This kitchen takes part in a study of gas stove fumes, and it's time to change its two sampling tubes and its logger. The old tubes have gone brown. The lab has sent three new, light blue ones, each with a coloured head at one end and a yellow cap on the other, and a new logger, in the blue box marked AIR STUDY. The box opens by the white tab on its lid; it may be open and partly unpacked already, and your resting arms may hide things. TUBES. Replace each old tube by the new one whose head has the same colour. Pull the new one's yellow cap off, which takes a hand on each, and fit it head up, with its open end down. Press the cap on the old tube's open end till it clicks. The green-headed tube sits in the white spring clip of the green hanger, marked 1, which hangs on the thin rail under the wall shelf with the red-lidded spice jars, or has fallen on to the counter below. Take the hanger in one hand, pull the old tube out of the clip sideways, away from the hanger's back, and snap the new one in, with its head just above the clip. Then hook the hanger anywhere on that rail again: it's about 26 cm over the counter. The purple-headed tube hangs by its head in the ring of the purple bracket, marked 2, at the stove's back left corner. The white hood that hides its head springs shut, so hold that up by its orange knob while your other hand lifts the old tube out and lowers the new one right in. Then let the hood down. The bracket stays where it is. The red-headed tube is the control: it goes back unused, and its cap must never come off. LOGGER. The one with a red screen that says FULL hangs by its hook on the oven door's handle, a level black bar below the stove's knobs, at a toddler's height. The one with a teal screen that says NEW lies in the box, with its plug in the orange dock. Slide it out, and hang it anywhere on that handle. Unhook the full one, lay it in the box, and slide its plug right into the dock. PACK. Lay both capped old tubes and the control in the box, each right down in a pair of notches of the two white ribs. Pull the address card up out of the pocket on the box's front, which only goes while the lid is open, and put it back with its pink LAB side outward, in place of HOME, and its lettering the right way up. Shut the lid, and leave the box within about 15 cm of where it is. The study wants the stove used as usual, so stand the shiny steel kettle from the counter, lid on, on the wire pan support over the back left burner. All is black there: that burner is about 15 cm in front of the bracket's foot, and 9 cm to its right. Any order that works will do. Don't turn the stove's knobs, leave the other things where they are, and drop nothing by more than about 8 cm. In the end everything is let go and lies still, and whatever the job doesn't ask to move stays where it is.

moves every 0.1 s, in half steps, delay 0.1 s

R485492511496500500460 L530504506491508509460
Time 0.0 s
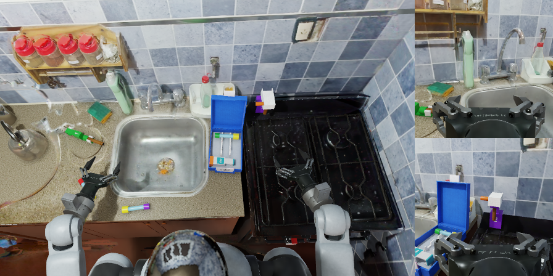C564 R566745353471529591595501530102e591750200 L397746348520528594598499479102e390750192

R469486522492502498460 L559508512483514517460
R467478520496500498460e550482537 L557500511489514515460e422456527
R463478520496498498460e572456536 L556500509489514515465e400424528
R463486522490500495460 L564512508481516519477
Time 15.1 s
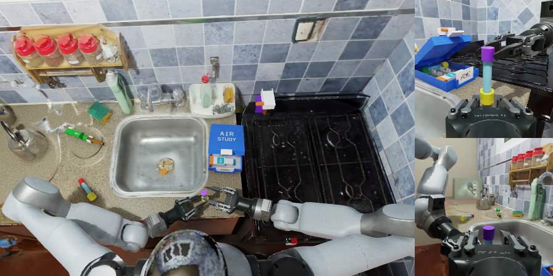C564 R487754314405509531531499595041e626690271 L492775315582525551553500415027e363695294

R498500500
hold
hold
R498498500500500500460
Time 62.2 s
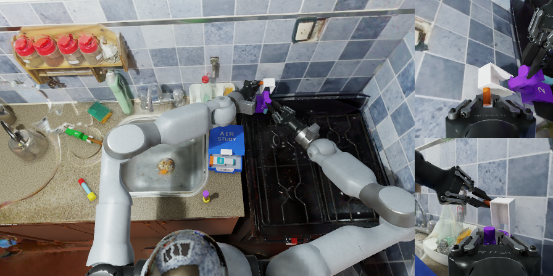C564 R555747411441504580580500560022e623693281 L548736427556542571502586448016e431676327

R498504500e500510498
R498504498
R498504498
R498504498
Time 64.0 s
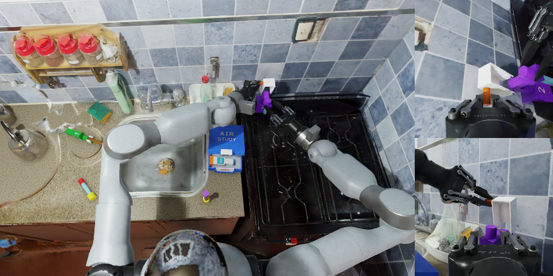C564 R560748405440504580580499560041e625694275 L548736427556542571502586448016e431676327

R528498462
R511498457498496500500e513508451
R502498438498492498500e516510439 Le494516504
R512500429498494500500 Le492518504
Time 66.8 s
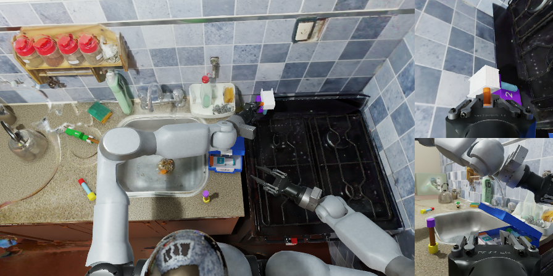C564 R534755333416512553553499584041e629690232 L549748409556542571501585448016e427679328

R464506466
R454508459502500504500
R441510446502498506500
R462506466
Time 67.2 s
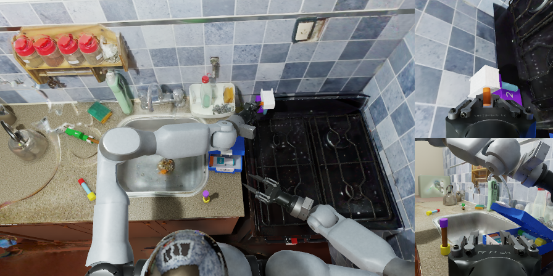C564 R526758326416509553553499585041e629690233 L549747409556542571502585448016e427679328

R462504466500498506500
R452508459502498506500
R439512446500496506500
R462504466
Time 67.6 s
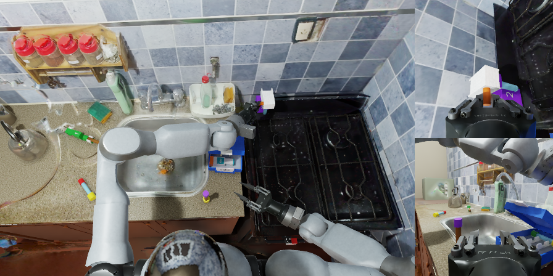C564 R517759319415506552552499585041e630691238 L549747409556542571502585448016e427679328

R462508468500498504500
R454514463502498504500
R443514452500496506500
R462508468
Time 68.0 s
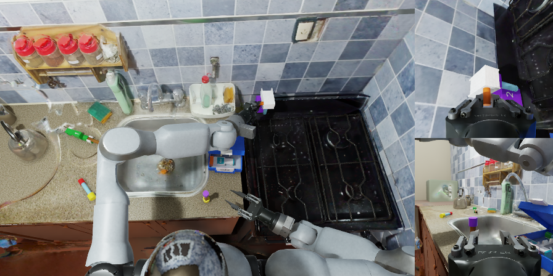C564 R508762311414504551551499586041e630694247 L549747409556542571502585448016e427679328

R471516484
R474522498
R474526498
R480522497 Le506492498
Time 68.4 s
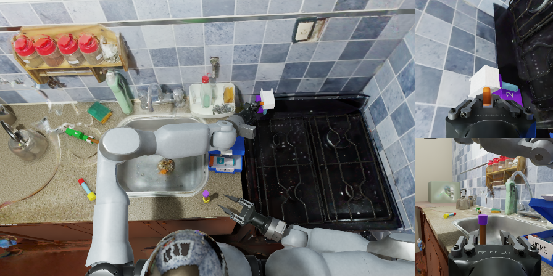C564 R503765310414503551551500586041e629698255 L549747409556542571502585448016e427678328

R486520497 Le506492498
R488516497
R490514499
R490512499e498520506
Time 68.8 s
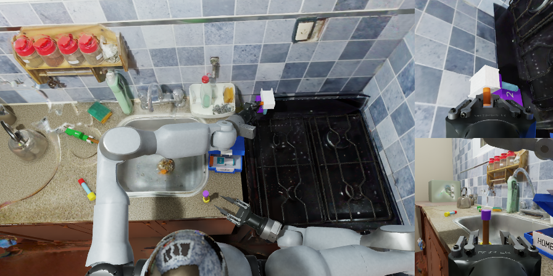C564 R501768310414503551551500586041e628701260 L549747409556542571502585448016e427678328

R490512499e498522504
R490512499
R494508502
hold
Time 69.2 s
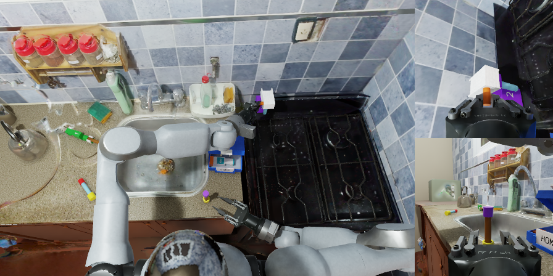C564 R499770310414503550550500586041e628704262 L549747409556542571502585448016e427678328

hold
hold
R475500517 L500500500500500502525
R450500531 L500500500500500502525
R448496527 L483486479500498500521
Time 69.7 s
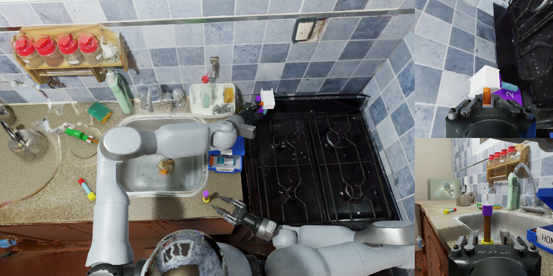C564 R494771313414504551551500586041e626707266 L549747409556542571501586448034e426676327

R461496518 L468472458498498498506
R471500516e489528513 L467462444
R481498511e496522500 L470470436494498492500
R496498504 L468480432489494485500
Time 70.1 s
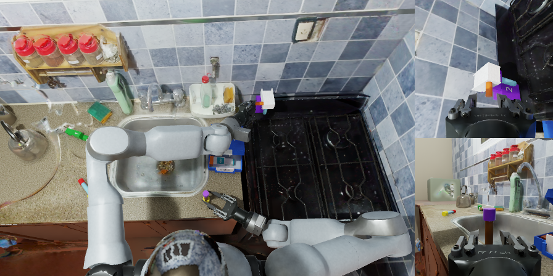C564 R488770316414503550550500586041e624711271 L540740400555542573507584446039e417673325

L474488436487494487500e463476486
L474490436485492485500e469472486
L470484436485490481500
L477494449487492485500
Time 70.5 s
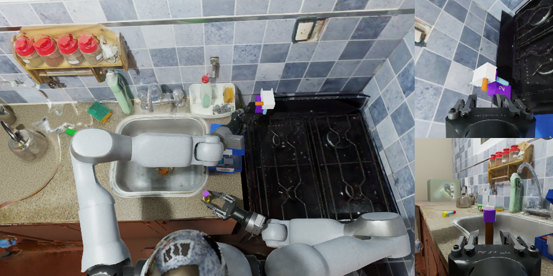C564 R488770316414503550550500586041e624712271 L533738390554543573520577440039e410671323

L481494445487492483500e477484489
L474490438483488479500e471474484
Re501508488 L477490451489492487500
Re501510486 L479492449487494485500
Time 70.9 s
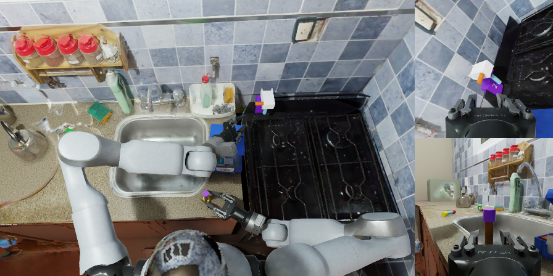C564 R488770316414503550550500586041e624712270 L528736379553543573535567434039e402669320

L471486442483490479500e465484482
L477494449487492483500e479472483
L479490449489492485500
L467490442483488481500
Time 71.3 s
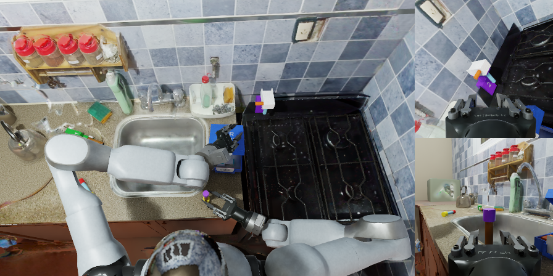C564 R488770316414503550551500586041e624712269 L521734370553544573549554432039e396668317

L479490449487492485500
L481494445487494485500e475498486
L472492440485490479500e467504482
Re501510488 L477494453489492485500
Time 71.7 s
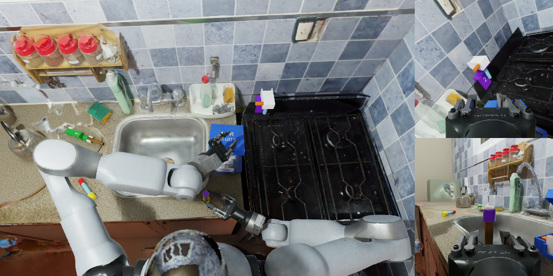C564 R488770316414503550550500586041e625713268 L515732360553544572560540431039e390670315

Re501510488 L485514449487492485500
L483526445485490481500
L485532445485492485500
L491530457489494489500
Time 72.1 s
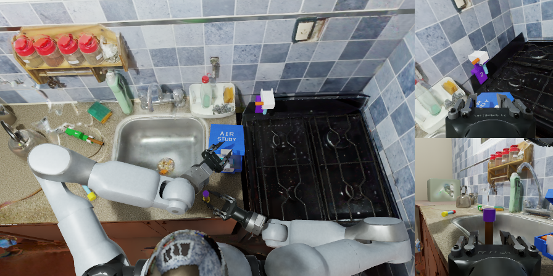C564 R488770316414503550550500586041e625713267 L512736352552545572568528433039e387674314

L494530470493496490500
L496528474494496492500
L495526478494498494500
L499518480494500496500
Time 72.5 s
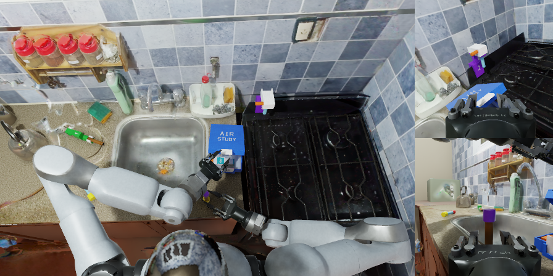C564 R488770316414503550550500586041e625713267 L511741347553545572572521434039e386679314

Re501508490 L497516484494498496500
Re501508488 L499512488
L501514486496498498500
L499514488496498496500
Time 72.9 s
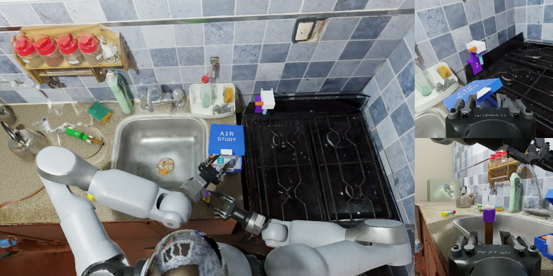C564 R488770316414503550551500586041e625714266 L510744345552546572574518435039e386681315

L501512486
L499508490
L502502494
hold
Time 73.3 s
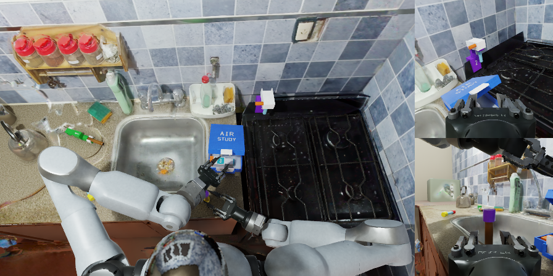C564 R488770316414503550550500586041e625714266 L510745344553546572574516435039e386683315

hold
hold
hold
R500500500502500502460 L502500498500500500461
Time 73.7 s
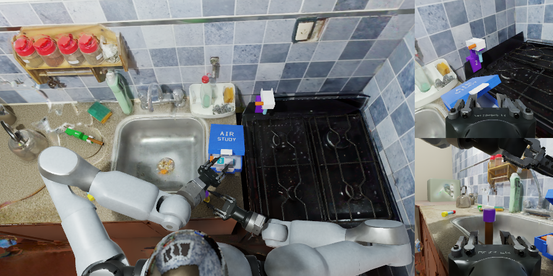C564 R488770316414503550550500586041e625714266 L510745344553546572574516435039e386683315

R500500500502500502460 L500500498500500500461
R498502500500500500471 L500500500498500498473
R498498500500500500485 L500500500498500498493
R498500500500500500485
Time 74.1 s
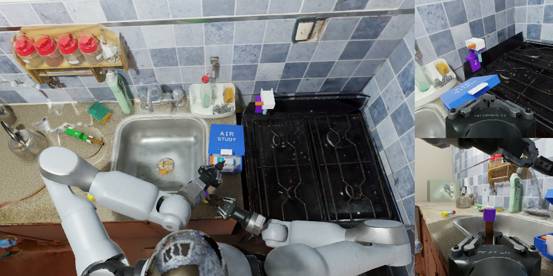C564 R488771316414503551551500586015e625714266 L510745343553546571574515435000e386683315

R500500500500500500485
hold
L507516520500498500500
L514530541500496500500
L509532547
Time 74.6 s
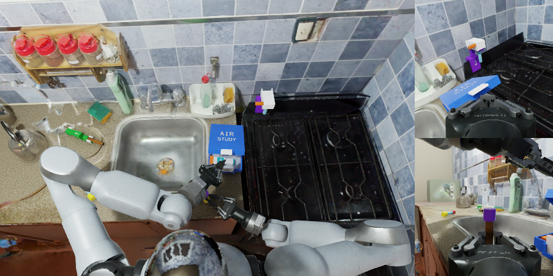C564 R488771316414503551551500586015e625714266 L512748347553545572575515436000e387683316

L502524540e514490507
L500492538504500506500e506464498
L499460542507504510500
L505440552511508511500
